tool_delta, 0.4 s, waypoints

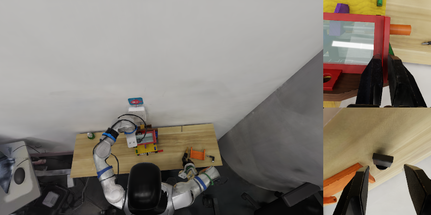R 184 1167 183, -8 74 67, -85 -41 35, 37. L -150 975 269, 1 100 -7, -99 0 -16, 6. Camera 1205, 2 90 43, 100 -2 0

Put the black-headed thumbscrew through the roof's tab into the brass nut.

R496498526501499502501 L500500500500500500494
